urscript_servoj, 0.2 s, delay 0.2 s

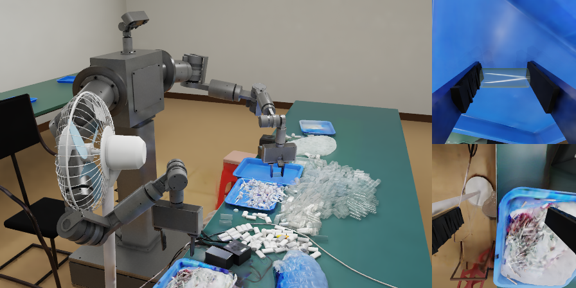R joints 126 -37 -100 -99 53 127 -63, 407 -532 83, 0 -1 -100, 100 3 0, 96. L joints 8 67 19 -66 -89 81 -2, 571 294 36, -7 12 -99, -87 -49 0, 49. Camera 936 -1617 900, -32 88 -34, 94 34 0
servoj([2.1996, -0.6527, -1.7476, -1.7291, 0.9204, 2.2135, -1.0996]) # right
rq_move(1) # right
servoj([0.1381, 1.1685, 0.3363, -1.1535, -1.5477, 1.4167, -0.0307]) # left
rq_move(126) # left

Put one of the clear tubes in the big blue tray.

servoj([0.1535, 1.1727, 0.3420, -1.1398, -1.5424, 1.4017, -0.0257]) # left
rq_move(93) # left
